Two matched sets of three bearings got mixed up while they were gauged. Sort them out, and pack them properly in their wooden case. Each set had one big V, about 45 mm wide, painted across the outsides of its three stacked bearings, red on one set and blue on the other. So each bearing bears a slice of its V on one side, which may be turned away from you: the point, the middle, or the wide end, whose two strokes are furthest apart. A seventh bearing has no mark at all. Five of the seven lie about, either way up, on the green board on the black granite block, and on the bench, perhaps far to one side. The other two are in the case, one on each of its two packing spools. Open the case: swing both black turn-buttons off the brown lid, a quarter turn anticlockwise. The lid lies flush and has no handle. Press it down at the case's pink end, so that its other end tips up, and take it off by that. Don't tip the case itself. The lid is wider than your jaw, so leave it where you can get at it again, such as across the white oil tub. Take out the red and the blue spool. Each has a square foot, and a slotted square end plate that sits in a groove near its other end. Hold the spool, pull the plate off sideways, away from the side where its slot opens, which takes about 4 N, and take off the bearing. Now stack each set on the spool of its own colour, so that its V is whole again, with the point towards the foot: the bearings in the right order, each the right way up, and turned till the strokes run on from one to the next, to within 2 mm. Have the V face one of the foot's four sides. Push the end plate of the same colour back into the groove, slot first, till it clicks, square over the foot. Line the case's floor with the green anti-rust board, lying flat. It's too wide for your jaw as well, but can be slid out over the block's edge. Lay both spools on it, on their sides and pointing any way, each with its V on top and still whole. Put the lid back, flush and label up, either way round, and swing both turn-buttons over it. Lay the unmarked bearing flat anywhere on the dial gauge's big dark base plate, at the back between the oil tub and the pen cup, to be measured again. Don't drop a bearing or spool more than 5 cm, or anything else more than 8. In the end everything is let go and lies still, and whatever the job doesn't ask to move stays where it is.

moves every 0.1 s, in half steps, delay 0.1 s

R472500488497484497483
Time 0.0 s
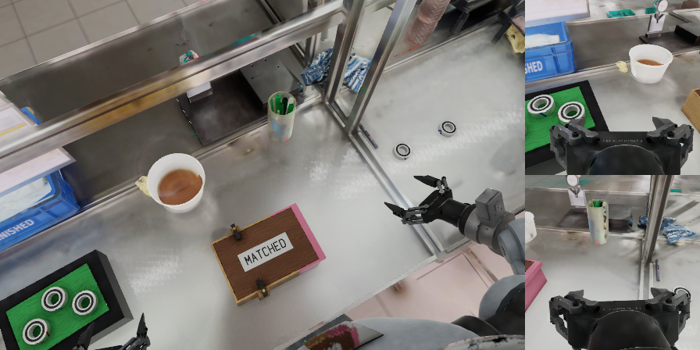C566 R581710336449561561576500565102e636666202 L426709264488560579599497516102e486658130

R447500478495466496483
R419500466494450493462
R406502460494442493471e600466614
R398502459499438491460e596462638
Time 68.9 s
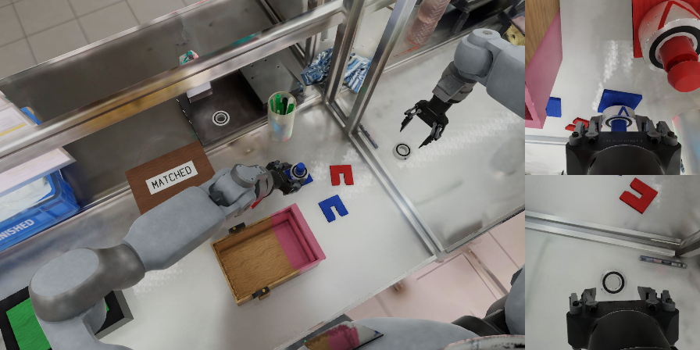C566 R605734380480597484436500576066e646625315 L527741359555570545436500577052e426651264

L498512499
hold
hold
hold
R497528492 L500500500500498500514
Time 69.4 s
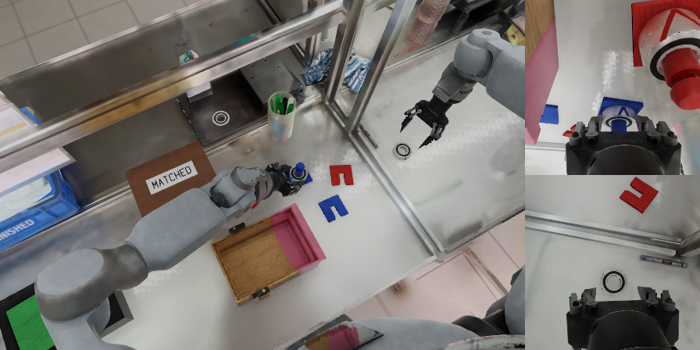C566 R605734380480597484436500577066e645625315 L527744359554571545436500577052e427652264

R493556486 L500500500500498500514
R493562482 L501500498500500500511
R493552486
R496528494500502500474 L498466495
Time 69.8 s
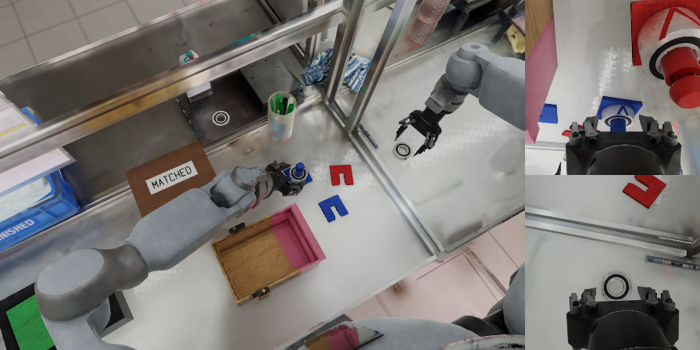C566 R604744378481597484436500576066e644628316 L527743360554571546435500576064e427652264

R499508497500500500474 L496432494
R499498502499500502482 L486396492
R499498502499500502489 L478386480
R492466499500506500489 L441426454498504504500
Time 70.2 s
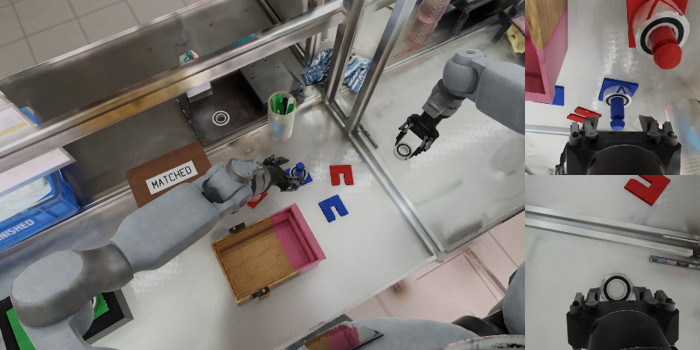C566 R604746377481597483436501577052e644628316 L524729358554571545435500576064e421646261

R483432495501510498489 L414466431498508506500
R435434484503534497490 L395494419495506507500
R397456467505560493490 L400494419496506505500
R376468448502564494490e522504474 L403488422498506506500
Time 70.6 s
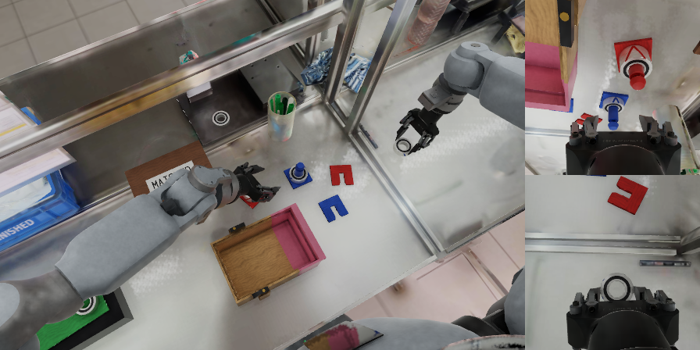C566 R598737376482598488454503589052e648625313 L505722345553574542438500578064e409635247

R378466449504564495490e514512482 L401490421497506507500
R381470448505564498490 L401490421496506505500
R380480450501538507490 L400490423496506505500
R429482463502534501490 L441496455
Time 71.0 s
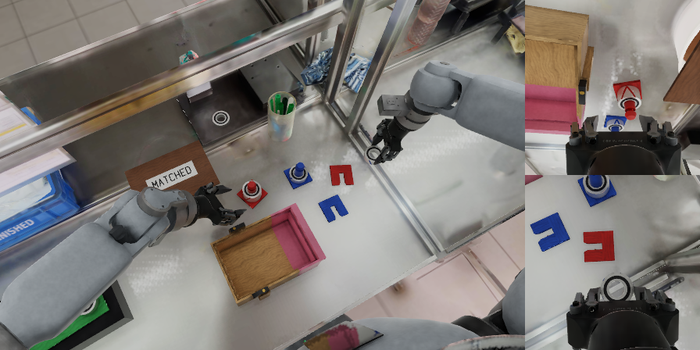C566 R574732367483598499501501600052e649625311 L484720329552577538442499581064e400627228

R434478466503554497490e402282578 L442494456498504504500e489492439
R435464468506582490490e378266579 L421490436497506503500e488488415
R437456465509604484490e379298566 L389490427496502505500
R445454461507622479490e381340556 L396488428498504506500
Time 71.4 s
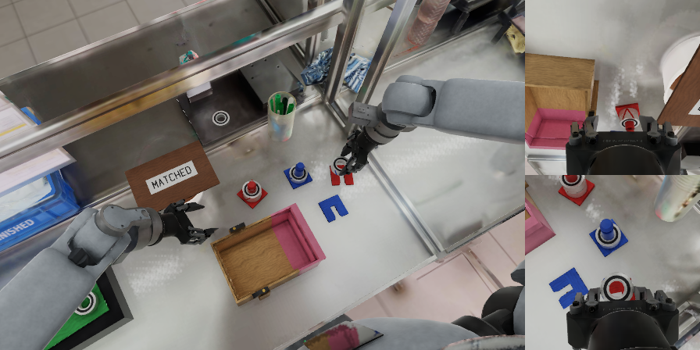C566 R551730359472596501517504599052e640613320 L467718317551579534445499583064e397624212

R444456448504632480490e378374553 L396490428498504506500
R435460432501638481490e366404556 L396492428496506505500
R452470423498630480490e374432553 L391492430496504505500
R468480415492618477490e381460550 L388492431496502505500
